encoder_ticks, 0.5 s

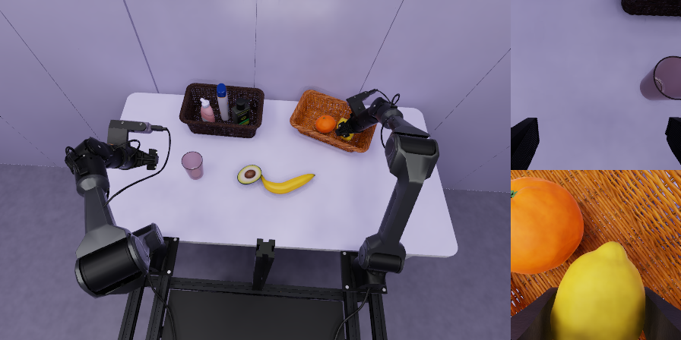R joints -5 125 -88 21 38 -53, 497 -292 49, 33 23 -92, 53 -85 -2, 58. L joints 31 57 -41 -23 54 39, 222 361 214, 49 -1 -87, -2 -100 0, 99. Camera -185 19 953, 47 1 -88, 7 -100 2
1996,3474,1049,2289,2484,1446,58,2397,2700,1585,1788,2663,2495,99

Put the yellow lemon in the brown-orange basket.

1991,3481,1049,2298,2469,1439,16,2397,2700,1585,1788,2663,2495,100
